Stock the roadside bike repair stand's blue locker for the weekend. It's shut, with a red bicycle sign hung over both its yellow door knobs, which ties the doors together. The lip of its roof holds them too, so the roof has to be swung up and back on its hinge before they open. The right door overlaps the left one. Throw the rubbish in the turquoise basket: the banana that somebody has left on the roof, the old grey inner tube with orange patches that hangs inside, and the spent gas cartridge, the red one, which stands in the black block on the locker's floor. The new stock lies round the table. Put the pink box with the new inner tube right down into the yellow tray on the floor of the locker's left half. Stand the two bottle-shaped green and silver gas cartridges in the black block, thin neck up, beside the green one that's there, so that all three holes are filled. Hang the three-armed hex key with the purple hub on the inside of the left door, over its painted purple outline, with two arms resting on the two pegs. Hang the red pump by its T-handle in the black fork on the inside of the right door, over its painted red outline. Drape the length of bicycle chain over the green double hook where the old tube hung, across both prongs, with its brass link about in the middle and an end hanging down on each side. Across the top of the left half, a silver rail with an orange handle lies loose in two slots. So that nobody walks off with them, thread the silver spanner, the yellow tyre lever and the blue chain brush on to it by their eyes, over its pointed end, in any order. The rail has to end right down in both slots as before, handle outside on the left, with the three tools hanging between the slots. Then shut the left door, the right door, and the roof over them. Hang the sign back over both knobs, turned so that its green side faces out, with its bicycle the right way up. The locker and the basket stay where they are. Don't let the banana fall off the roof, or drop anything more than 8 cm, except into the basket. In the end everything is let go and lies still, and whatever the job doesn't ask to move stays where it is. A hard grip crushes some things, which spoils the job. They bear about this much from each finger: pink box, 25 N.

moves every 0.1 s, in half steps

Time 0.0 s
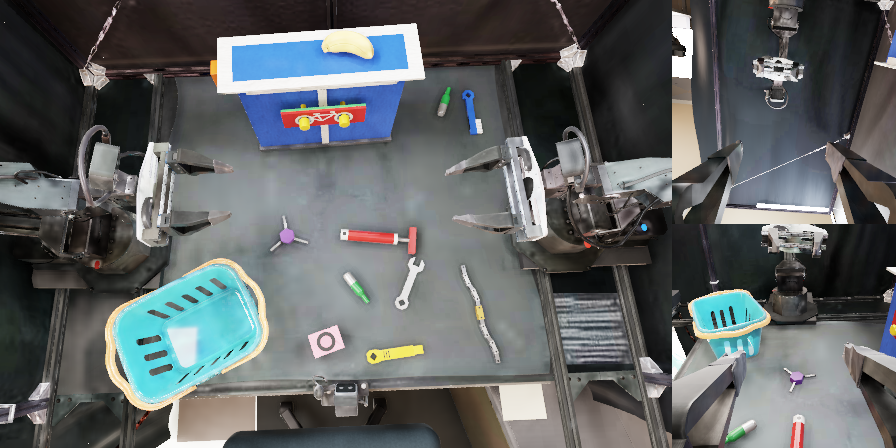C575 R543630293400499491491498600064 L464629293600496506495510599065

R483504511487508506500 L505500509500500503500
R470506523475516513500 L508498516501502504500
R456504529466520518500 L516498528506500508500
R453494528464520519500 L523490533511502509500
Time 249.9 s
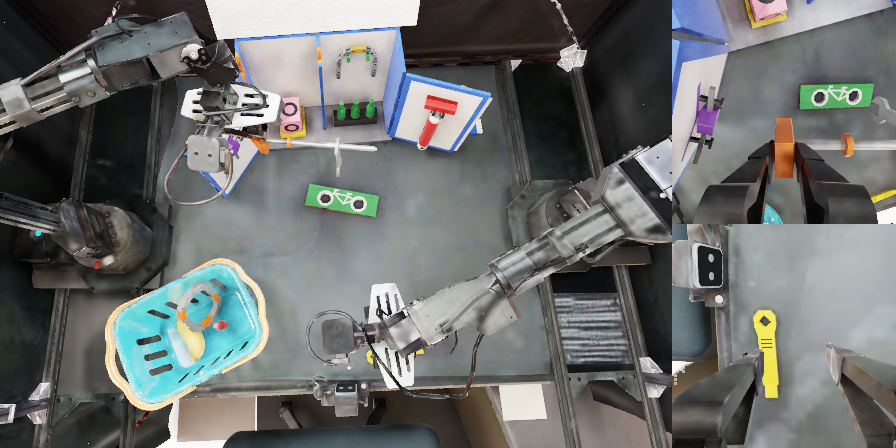C575 R518675239478597486484510598041 L467649325516599497597483484014

R531534456513494478500
R521520469508496485500
R520518481510496487500
R515518487508498488500
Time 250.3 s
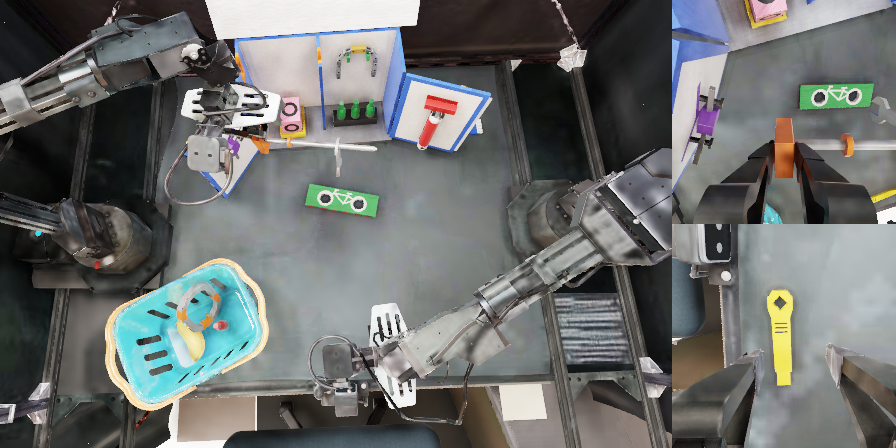C575 R522681234489599492482506598041 L467649325516599497597483484014

R517520489509500489500
R514514488508500491500
R512510493506498492500
R512510493505498493500
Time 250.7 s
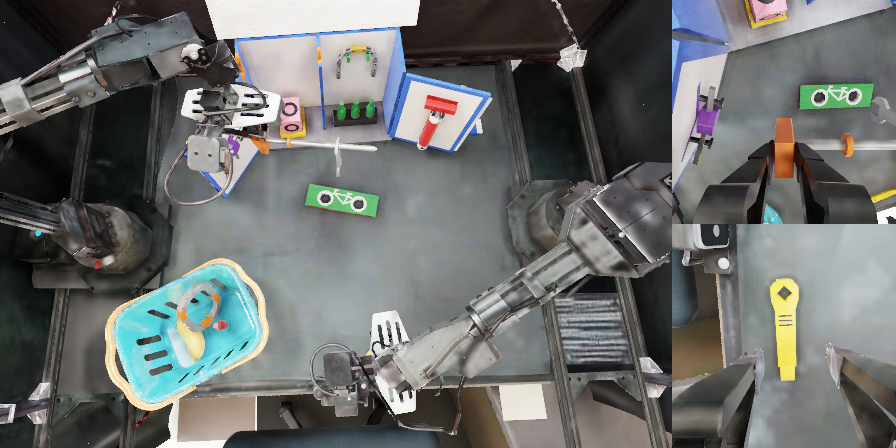C575 R524684233494600496482503598041 L467649325516599497597483484014

R510510494505498493500
R509508492506500495500
R510506494505500496500
R506500495
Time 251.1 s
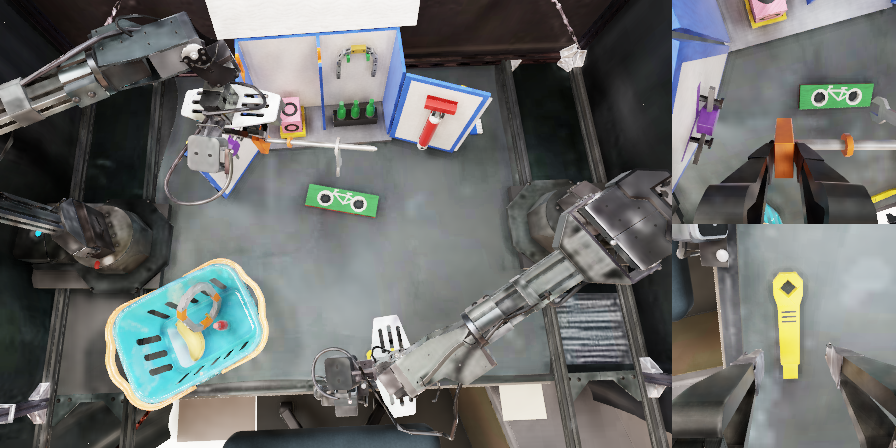C575 R525686232498600498482501598041 L467649325516599497597483484014

R503496497
R502494499
R502494499
R502494499
R502496499
R499496498
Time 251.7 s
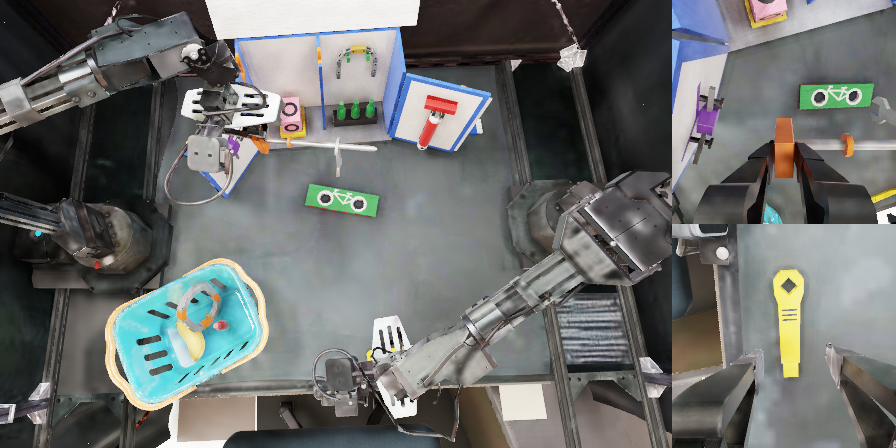C575 R526686231498600499482501598041 L467649325516599497597483484014

hold
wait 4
R510524502
R518546503
R526558507
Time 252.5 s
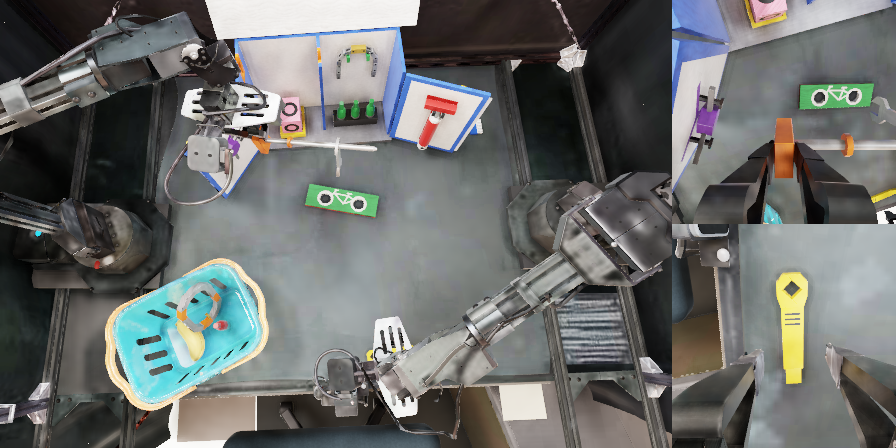C575 R526690231497600498482501598041 L467649325516599497597483484014

R524544506
R518542509
R513544510
R512544508
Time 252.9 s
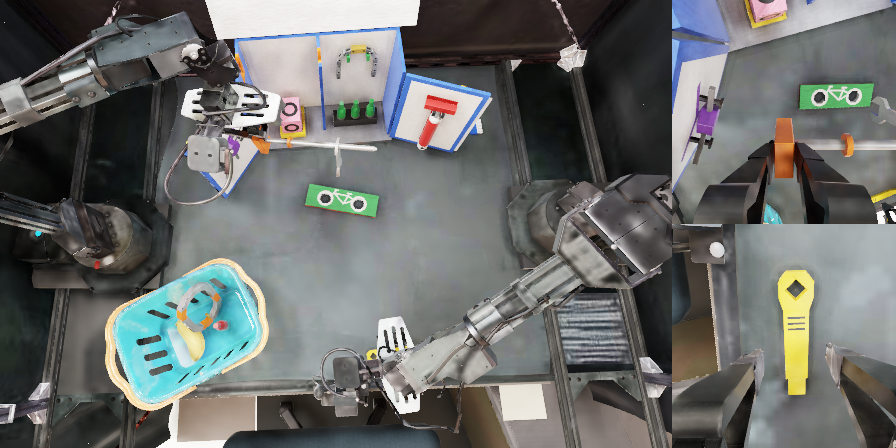C575 R528695231496600498482502598041 L467649325516599497597483484014

R512540508503500495500
R514536507503500495500
R514532507
R514532507
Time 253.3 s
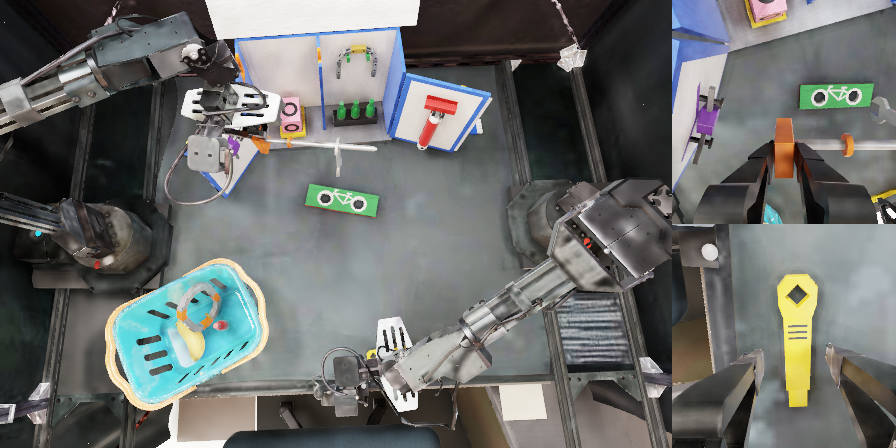C575 R528698231497600498482502598041 L467649325516599497597483484014

R514532507
R512532508
R512526508
R511518509
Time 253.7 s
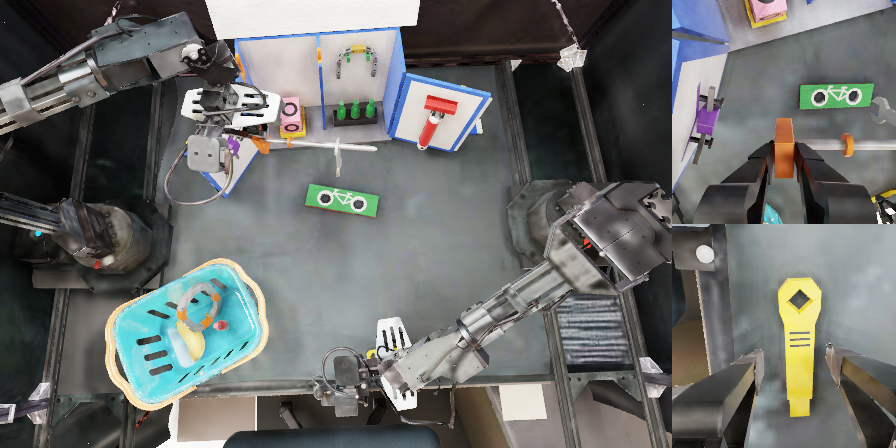C575 R528701231497600498482502598041 L467649325516599497597483484014

R511516509
R511514509
R511514509
R512514508
R509510505
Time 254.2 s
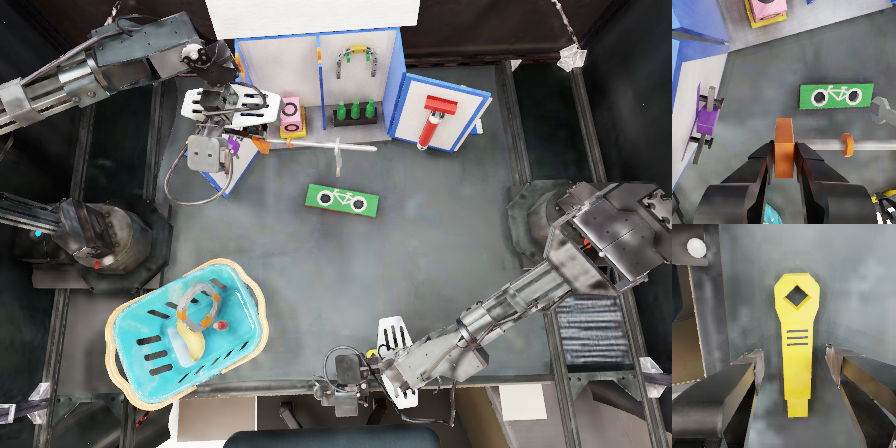C575 R529702232498600499482501598041 L467649325516599497597483484014

R504508505
R503504503
hold
R500500500500500500468
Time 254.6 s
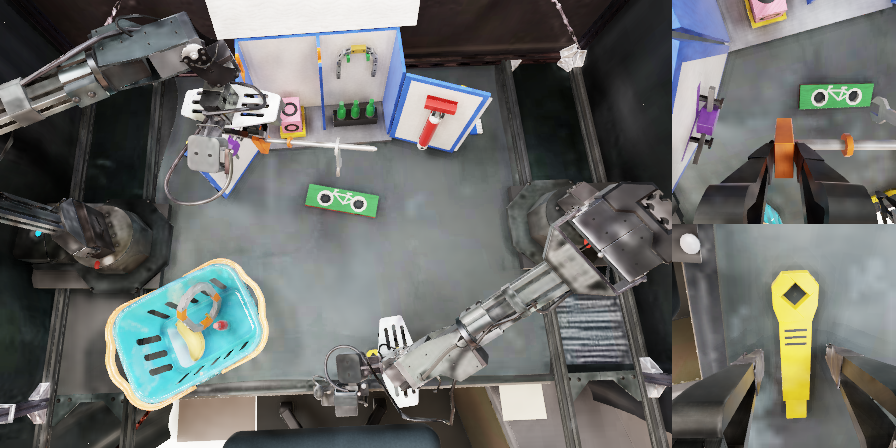C575 R530703232499600499482501598034 L467649325516599497597483484014

R500500500500500500468
R499498498500500500481
R500500500500500500490
R500500500500500500490
R500502500500500500490
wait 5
R499476498
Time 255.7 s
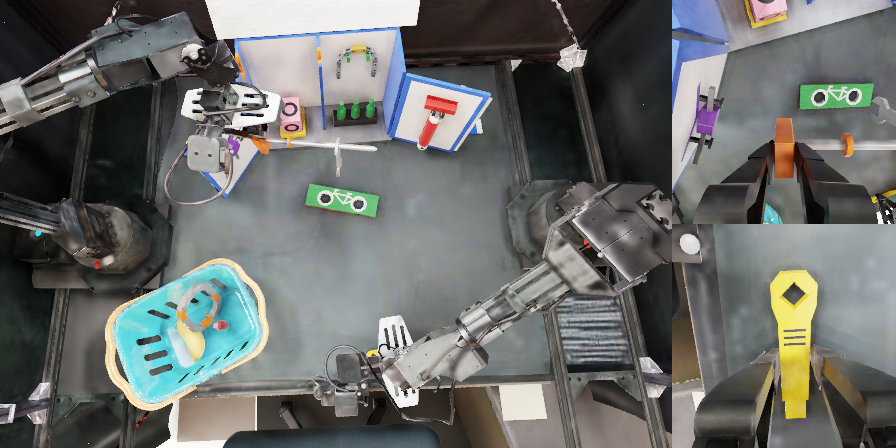C575 R530703232499600499482500598019 L467649325516599497597483484014

R499452498
R496432498
R489414493495500507490
R480410498483498517490
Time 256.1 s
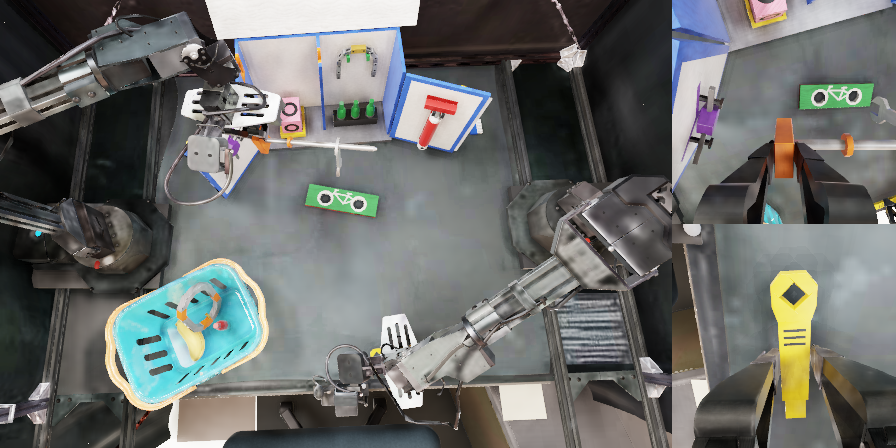C575 R531695233500600500482500598019 L467649325516599497597483484014

R471410509473498527490
R463418528469500534490
R456424547470506536490
R455430558471508537490
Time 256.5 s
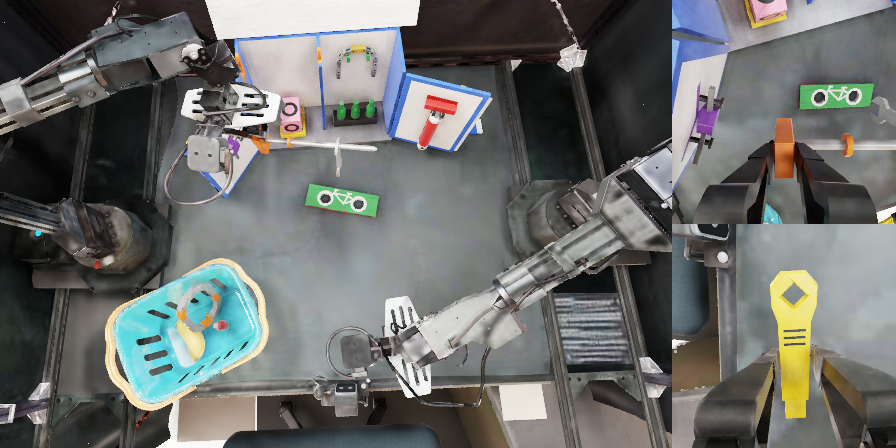C575 R526683237481597483480513597019 L467649325516599497597483484014

R458434561474508537490
R463438568478510539490
R465440571479510541490
R471442574483510543490
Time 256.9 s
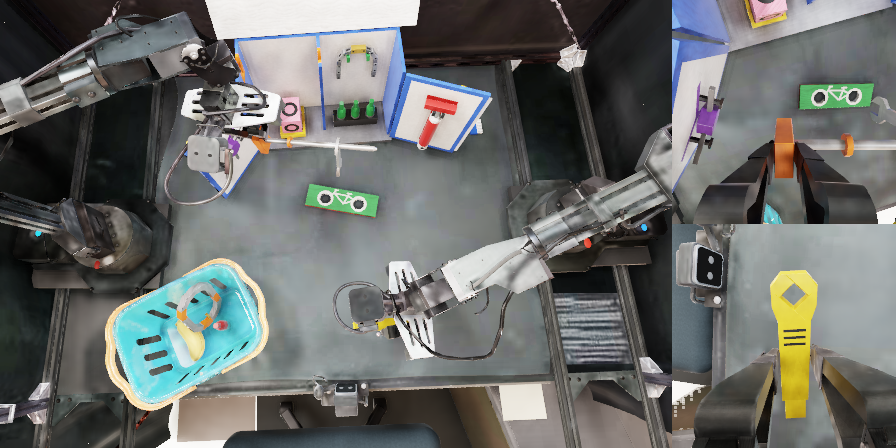C575 R520673248459587473481521596019 L467649325516599497597483484014

R476444577486512543490
R481446581489514543490
R485452582492514540490
R491468557495510528490
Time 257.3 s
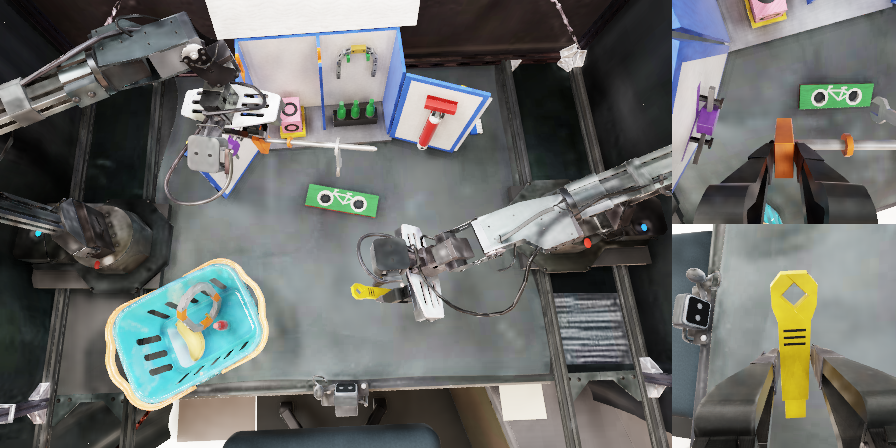C575 R518665260439574471482522596019 L467649325516599497597483484014

R495470559497512528490
R500466565498512533490
R496472555501510526490
R499474561502514527490
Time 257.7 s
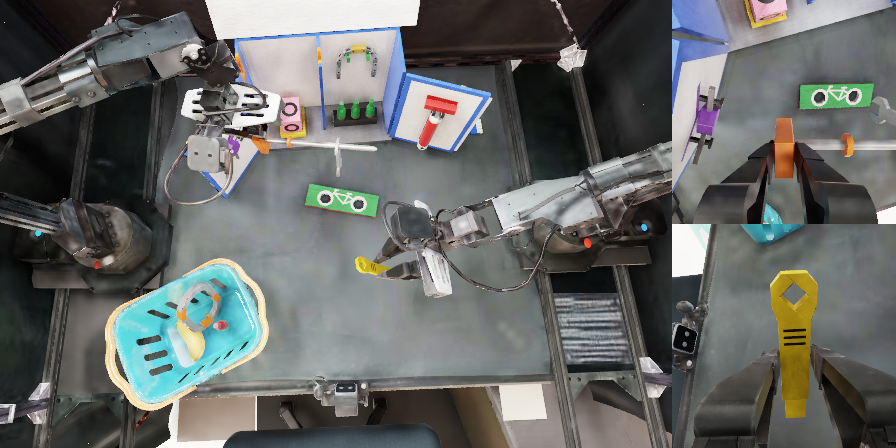C575 R518659270425561475485520597019 L467649325516599497597483484014

R505474569503514531490
R504478554503512526490
R507478562505514525490
R512476571506516529490
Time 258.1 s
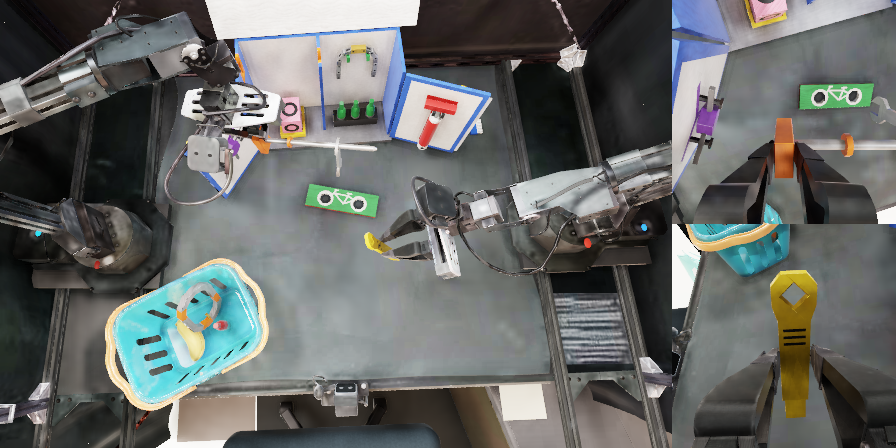C575 R520655279414548482488516598019 L467649325516599497597483484014

R508482556506514523490
R512482561509516524490
R517482567509520526490
R512486558504518520490
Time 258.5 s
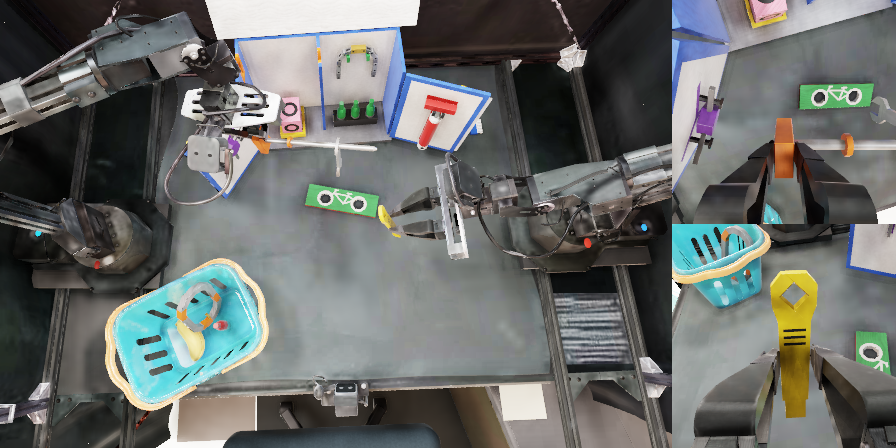C575 R523650289406534491494510599019 L467649325516599497597483484014

R512490561507520518490
R513492559510518518490
R513492559510518518490
R505496556509518514490
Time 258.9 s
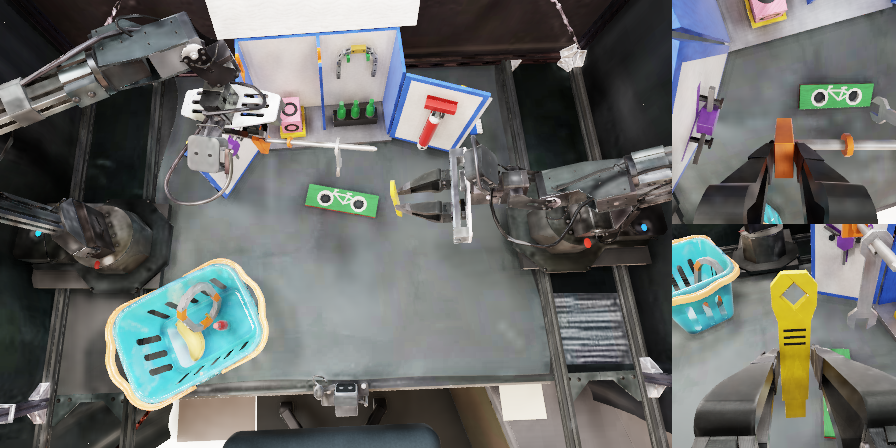C575 R525648298403523502503505600019 L467649325516599497597483484014

R499502545509516508490
R496504539509514505490
R494508534507512502490
R494508531504510502490
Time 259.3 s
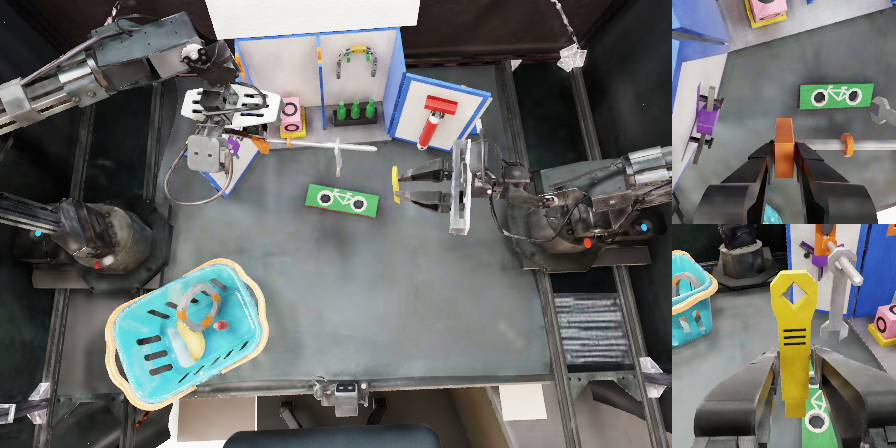C575 R525647303402517509509501600019 L467649325516599497597483484014

R496510529504508502490
R496508529506508501490
R496510527506508501490
R497510521503508500490
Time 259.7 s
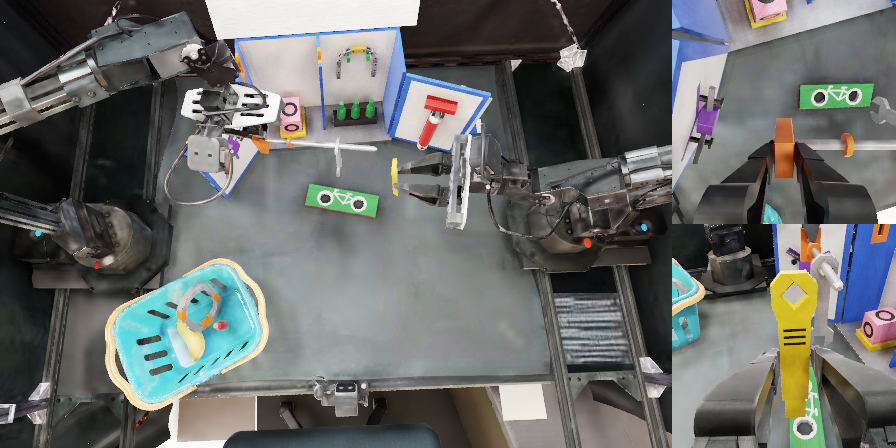C575 R525646306402515513513499599019 L467649325516599497597483484014

R496510517502506499490
R497512513
R498510510
R498510510
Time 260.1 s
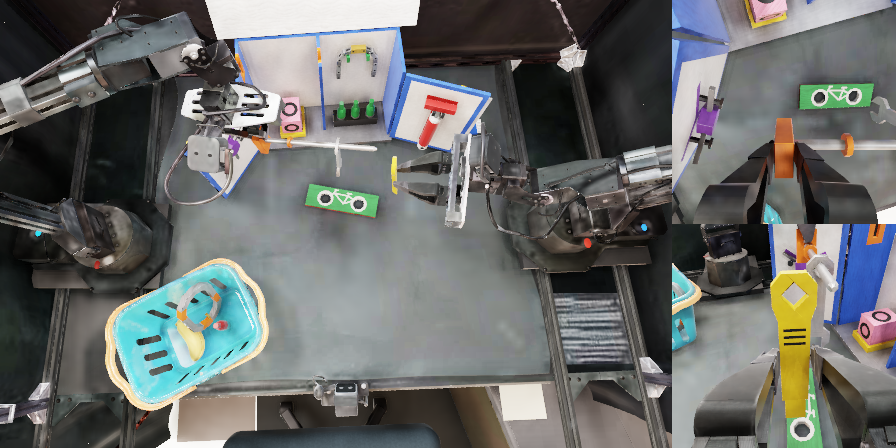C575 R525647307402515514514499599019 L467649325516599497597483484014

R498508510
R498508507
R498502504
hold
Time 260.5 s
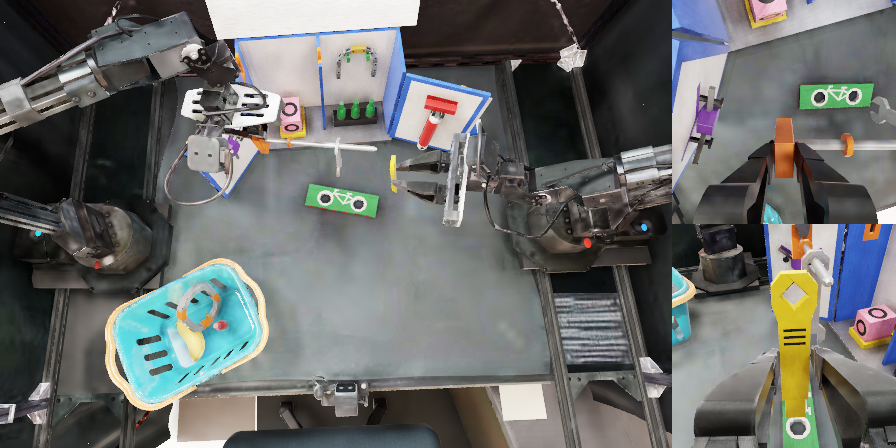C575 R525648308402516515515499599019 L467649325516599497597483484014

hold
hold
R492504515
R485506528501500502490
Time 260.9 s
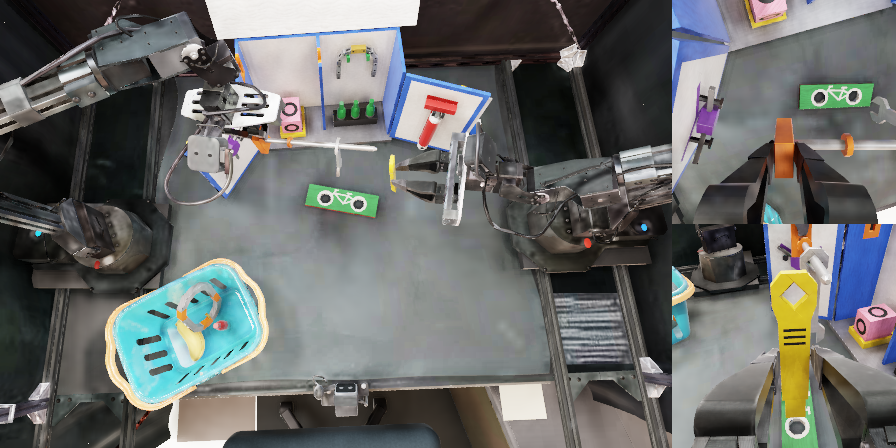C575 R524649309402516515515499599019 L467649325516599497597483484014

R481506539
R478502539
R482496523
R489492509
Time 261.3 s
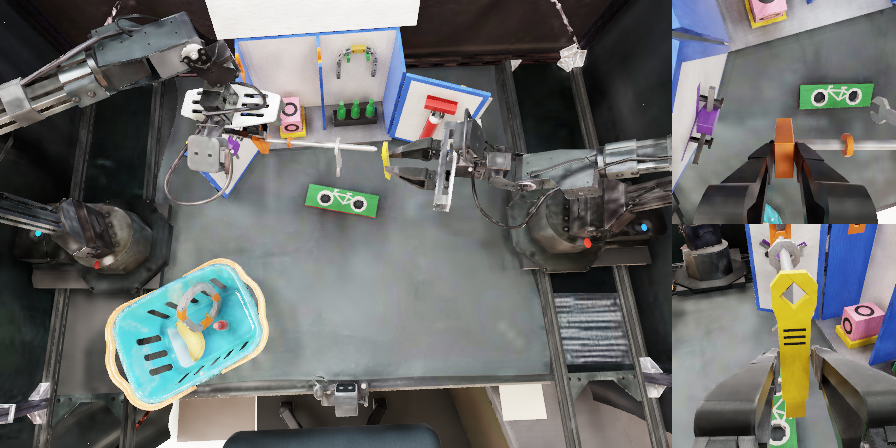C575 R522651316403517516516498599019 L467649325516599497597483484014

R492488496
R493486498
R495486497
R495488497
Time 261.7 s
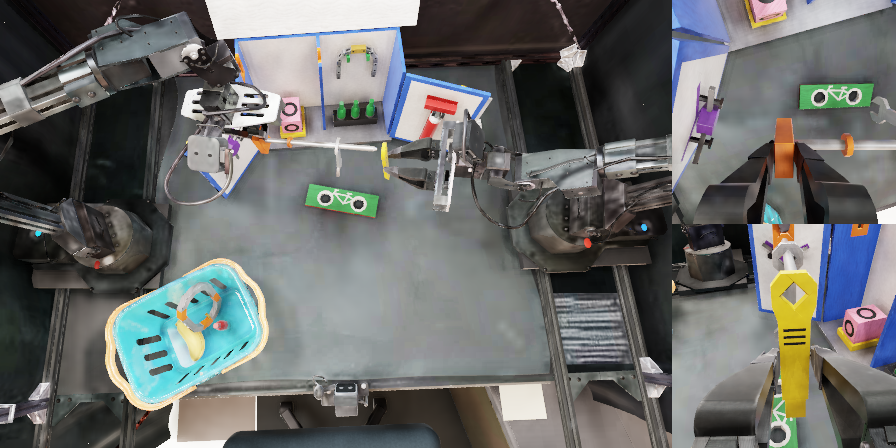C575 R522651315402516515515497599019 L467649325516599497597483484014

R496490498
R497494500
R490496501
R483500501
